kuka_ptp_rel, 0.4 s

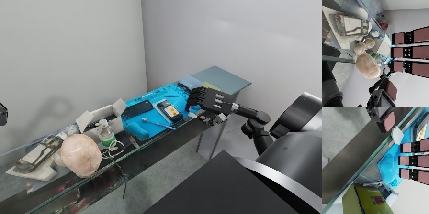R joints 92 -65 -53 -80 119 76 -111, 471 -547 13, 19 84 -51, 98 -15 13, 65, tips -26 91 161, -16 157 182, -24 181 159, -22 200 131. L joints 7 52 146 82 23 25 41, 588 174 282, -59 -78 19, -74 62 26, 40, tips -21 -99 156, -32 -139 155, -37 -159 131, -36 -177 103. Torso joints 166. Base. Head -36 41. Camera 96 -37 595, 61 -43 -66, -58 -82 0

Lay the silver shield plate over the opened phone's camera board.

R: PTP_REL {A1 2.53, A2 1.47, A3 -0.95, A4 4.47, A5 1.56, A6 3.64, A7 -1.02}
R: GRIP(64.1)
L: GRIP(39.3)
